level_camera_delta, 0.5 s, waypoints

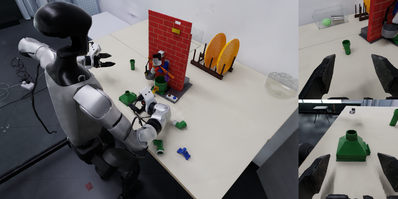R -64 646 625, -70 25 67, 69 0 72, 78. L -193 564 832, 85 25 45, 43 14 -89, 59. Camera 683, 0 72 70, 100 0 0

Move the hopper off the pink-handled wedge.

R478514520499499498501 L500500500500500500501
